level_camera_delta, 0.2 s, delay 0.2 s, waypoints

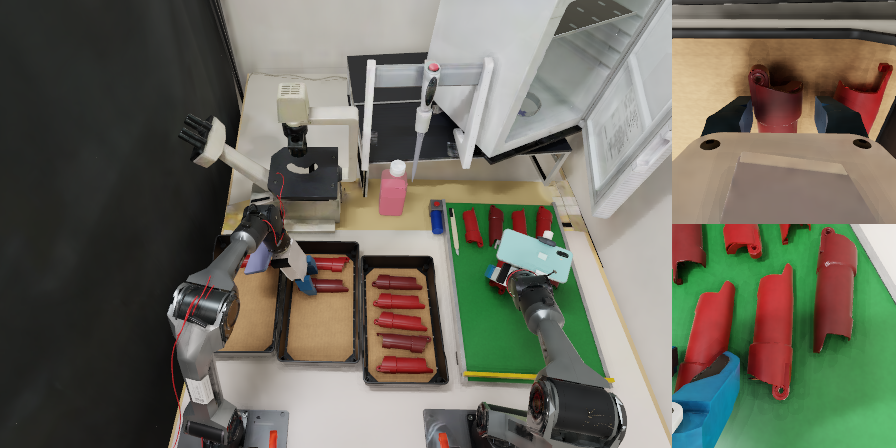R 402 944 461, 24 80 55, 90 2 -43, 35. L -81 980 473, 24 97 0, 2 0 100, 45. Camera 1007, -2 83 56, 100 2 0

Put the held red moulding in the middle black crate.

R496474490498498498494 L499476496500500500499
